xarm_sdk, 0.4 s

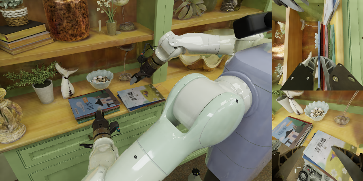R 582 32 124, 49 36 -80, 42 -90 -15, 78. L 523 270 55, 96 -29 0, 0 0 -100, 5. Camera -216 481 677, 72 -41 -56, -49 -87 0
right.set_servo_cartesian([582.2, 31.9, 124.4, -169.3, -36.0, 18.5])
right.set_gripper_position(850)
left.set_servo_cartesian([522.7, 270.2, 55.2, -90.0, -0.1, -106.7])
left.set_gripper_position(54)

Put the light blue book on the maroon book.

right.set_servo_cartesian([582.4, 32.0, 124.3, -169.3, -36.0, 18.6])
left.set_servo_cartesian([522.3, 269.0, 46.2, -90.1, -0.4, -106.6])
left.set_gripper_position(0)
